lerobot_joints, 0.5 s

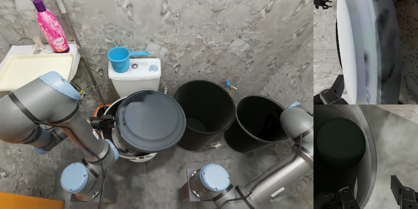R joints -148 -149 -66 -55 95 4, 329 -1031 516, 8 4 -100, -88 -47 -9, 50. L joints -43 -104 -147 -68 40 -124, 363 201 630, 23 -87 -42, -11 41 -91, 87. Camera -144 -29 1620, 55 -3 -84, -1 -100 2
{"right_j1.pos": -147.6, "right_j2.pos": -148.5, "right_j3.pos": -65.9, "right_j4.pos": -54.9, "right_j5.pos": 95.2, "right_j6.pos": 3.5, "right_grip.pos": 58, "left_j1.pos": -43.0, "left_j2.pos": -104.1, "left_j3.pos": -146.7, "left_j4.pos": -68.2, "left_j5.pos": 39.9, "left_j6.pos": -124.4, "left_grip.pos": 100}

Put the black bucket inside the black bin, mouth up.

{"right_j1.pos": -147.6, "right_j2.pos": -148.5, "right_j3.pos": -65.9, "right_j4.pos": -54.9, "right_j5.pos": 95.2, "right_j6.pos": 3.5, "right_grip.pos": 57, "left_j1.pos": -45.5, "left_j2.pos": -110.7, "left_j3.pos": -145.7, "left_j4.pos": -65.3, "left_j5.pos": 36.1, "left_j6.pos": -123.3, "left_grip.pos": 100}
